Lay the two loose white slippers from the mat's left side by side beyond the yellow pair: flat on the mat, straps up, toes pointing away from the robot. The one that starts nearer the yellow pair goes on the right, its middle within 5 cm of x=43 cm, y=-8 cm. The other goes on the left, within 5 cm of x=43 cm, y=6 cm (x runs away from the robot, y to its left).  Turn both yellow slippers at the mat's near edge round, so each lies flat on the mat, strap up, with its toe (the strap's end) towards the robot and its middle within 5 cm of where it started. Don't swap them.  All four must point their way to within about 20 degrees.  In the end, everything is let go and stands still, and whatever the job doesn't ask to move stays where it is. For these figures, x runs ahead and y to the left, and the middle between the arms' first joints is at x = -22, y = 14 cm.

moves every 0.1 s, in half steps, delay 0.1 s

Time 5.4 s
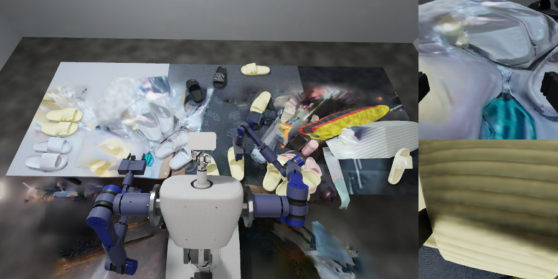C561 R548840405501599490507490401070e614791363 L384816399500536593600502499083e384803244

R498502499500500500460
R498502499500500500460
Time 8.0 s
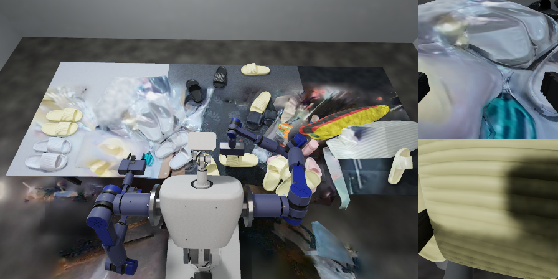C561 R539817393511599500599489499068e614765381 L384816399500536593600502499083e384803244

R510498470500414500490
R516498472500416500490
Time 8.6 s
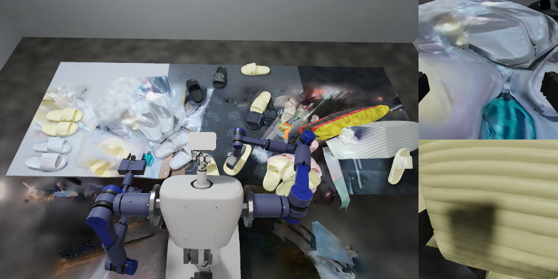C561 R543817384506599509552489585068e625756380 L384816399500536593600502499083e384803244

R526528492500430500490
R522546497500446500490
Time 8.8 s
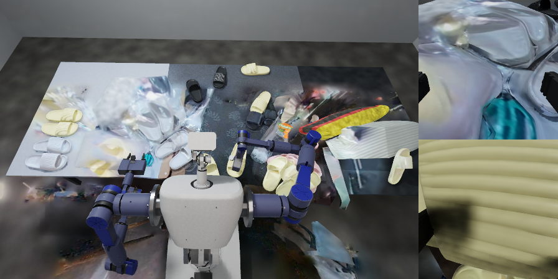C561 R546819383502599510523489597068e631754378 L384816399500536593600502499083e384803244

R513566498500470500490
R505580497500492500490e509546478
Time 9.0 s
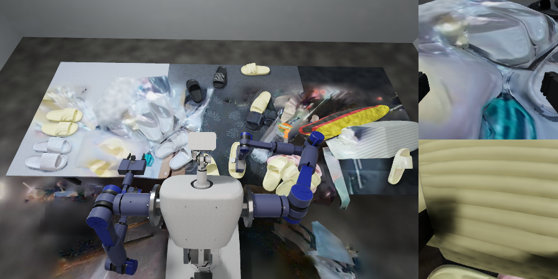C561 R548824383501599511506489599068e634754376 L384816399500536593600502499083e384803244

R503574499e503546480
R501564498
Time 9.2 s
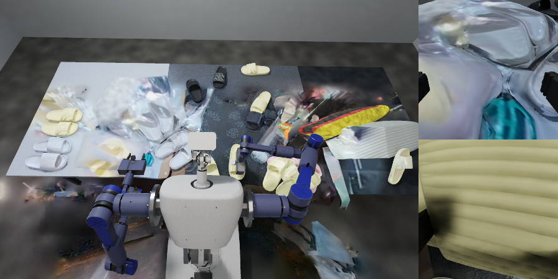C561 R549833383500599511504489599068e635759374 L384816399500536593600502499083e384803244

R500540500
R501520498
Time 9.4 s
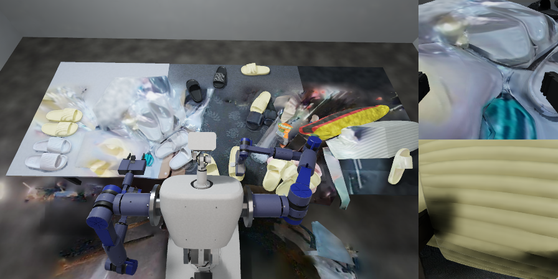C561 R549838383501599511504489599068e635762373 L384816399500536593600502499083e384803244

R500508500500500500516
R500506500500500500516
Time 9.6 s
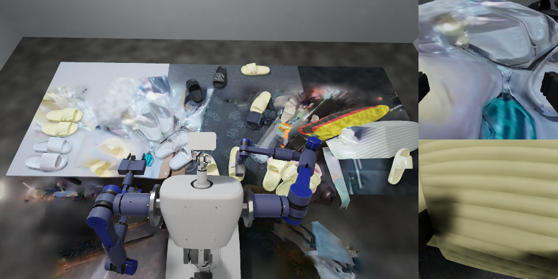C561 R549840383501599511504489599068e635762372 L384816399500536593600502499083e384803244

R498504499500500500513
hold
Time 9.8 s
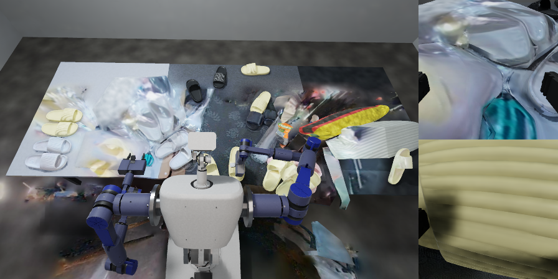C561 R549840383501599511504489599082e635763372 L384816399500536593600502499083e384803244

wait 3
R501486498
R501472498
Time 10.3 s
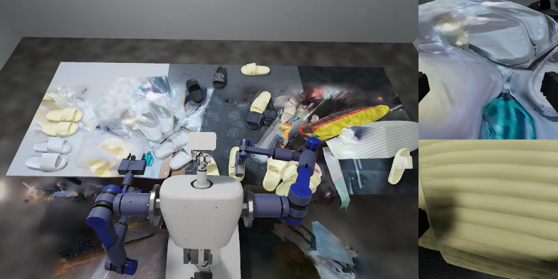C561 R549840383501599511504489599082e635763372 L384816399500536593600502499083e384803244

R499448496500504500500
R497428495
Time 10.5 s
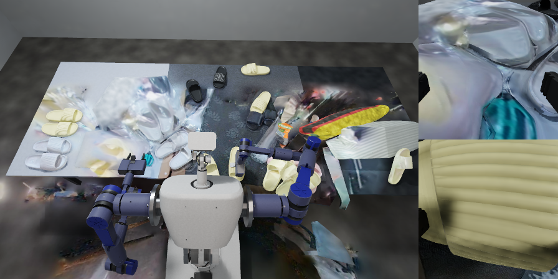C561 R549836382501599510504490599082e635761373 L384816399500536593600502499083e384803244

R478430501499530502500
R462440506496556505500
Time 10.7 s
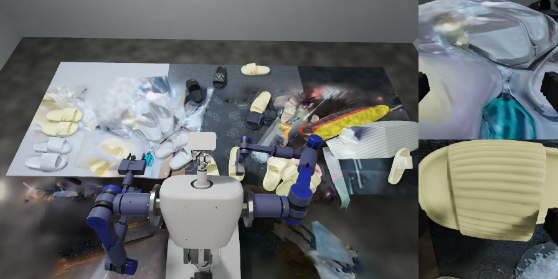C561 R548829382501599510511490599082e634759375 L384816399500536593600502499083e384803244

R444456511496574507500
R434468514494588504500
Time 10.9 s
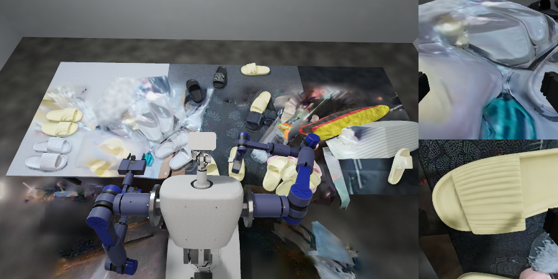C561 R543823383501600509535492593082e628759377 L384816399500536593600502499083e384803244

R428478514494594504500
R425484515494598504500
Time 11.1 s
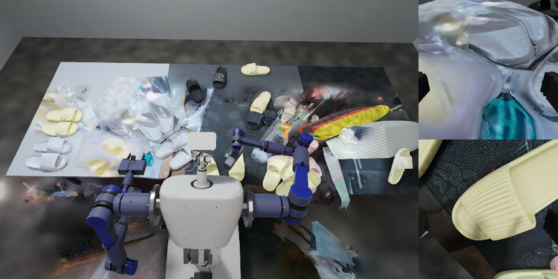C561 R537820384502600506566494575082e620762380 L384816399500536593600502499083e384803244

R427492516495598503500e410548499
R428498514496598501500e407546494
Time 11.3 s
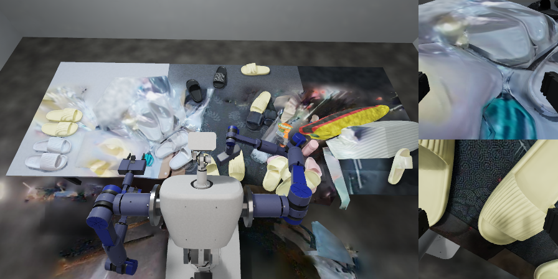C561 R529818386503600503590496544082e611766380 L384816399500536593600502499083e384803244

R429500512494596498500
R430498515494592498500
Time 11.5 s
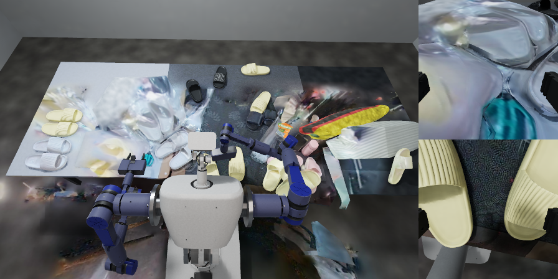C561 R522819388504600501600496508082e601771380 L384816399500536593600502499083e384803244

R428500514497594497500
R428500514496598494500
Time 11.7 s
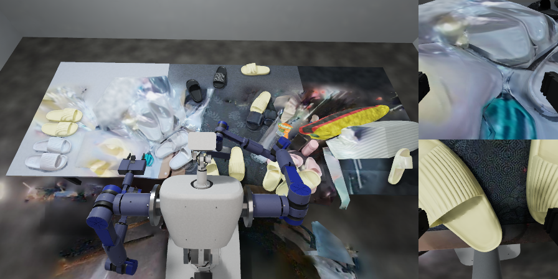C561 R514818390504600498596495471082e592774379 L384816399500536593600502499083e384803244

R430502513496592494500
R433504511497586495500e427498490
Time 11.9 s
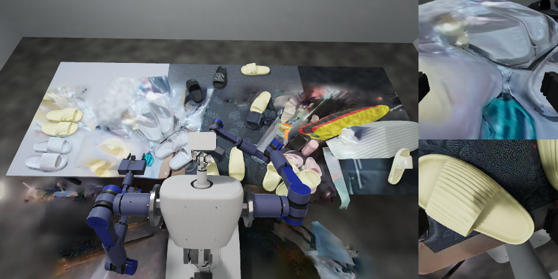C561 R507819391505600495578493438082e583775378 L384816399500536593600502499083e384803244

R451504507497562495500e451492496
R468504506499540497500
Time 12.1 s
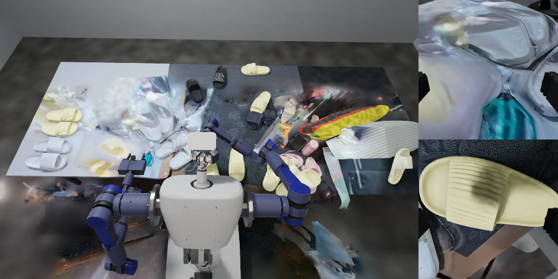C561 R501820392505599492557490418082e576776376 L384816399500536593600502499083e384803244

R484502503499520497500
R496498501
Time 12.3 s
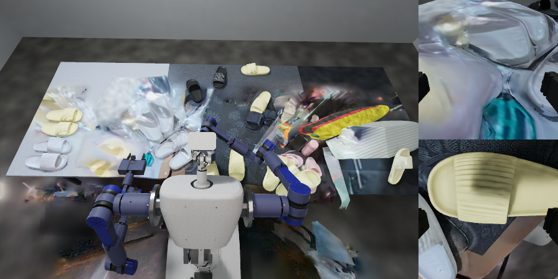C561 R498820393505599491546490412082e573775376 L384816399500536593600502499083e384803244

hold
hold
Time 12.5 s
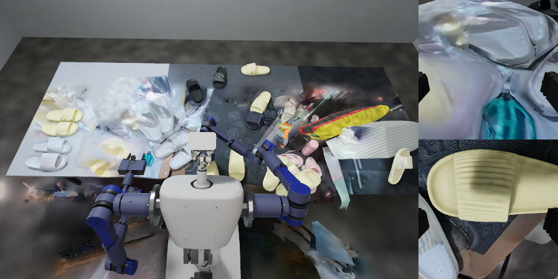C561 R498820393505599491545489411082e572775376 L384816399500536593600502499083e384803244

hold
R500522500502502501500
R499542497
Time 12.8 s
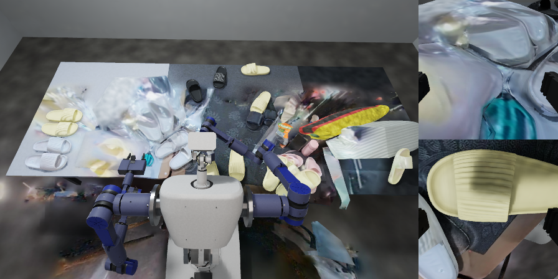C561 R498820393505599491545489411082e572776376 L384816399500536593600502499083e384803244

R497562497500504500500
R496576499500506500500
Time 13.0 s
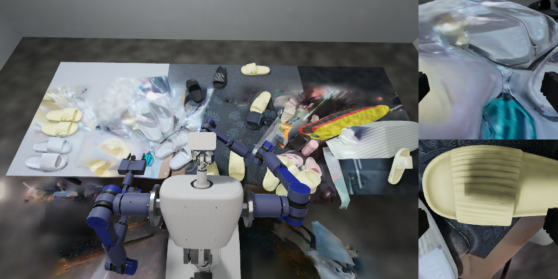C561 R497825393505599491544490411082e573778374 L384816399500536593600502499083e384803244

R500570500
R503556499
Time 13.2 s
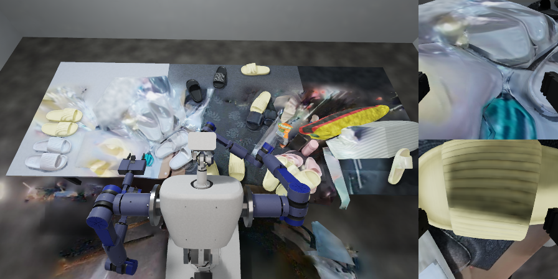C561 R497833392505599491543490410082e573780373 L384816399500536593600502499083e384803244

R501538498
R501526496
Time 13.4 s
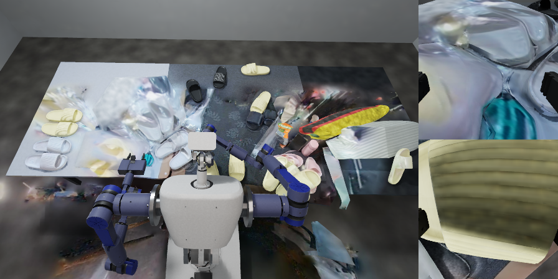C561 R497838392505599491542490410082e574782371 L384816399500536593600502499083e384803244

R501516498500500500460
R500510500500500500460
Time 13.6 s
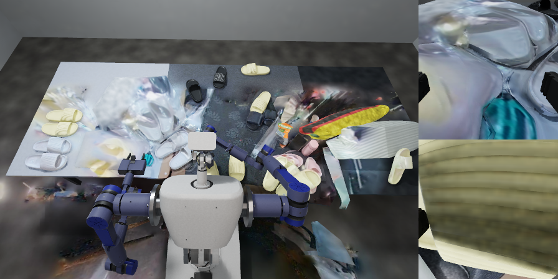C561 R497840392505599491542490410076e574783371 L384816399500536593600502499083e384803244

R500504500500500500460
R500502500500500500460
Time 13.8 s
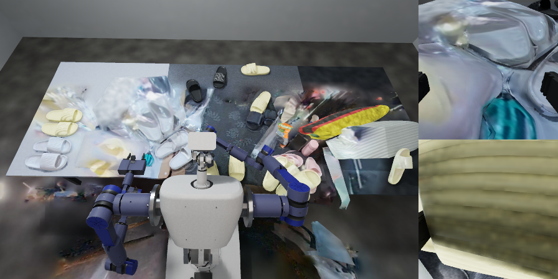C561 R497841392505599491542490410069e574783371 L384816399500536593600502499083e384803244

R500500500500500500460
R500500500500500500460
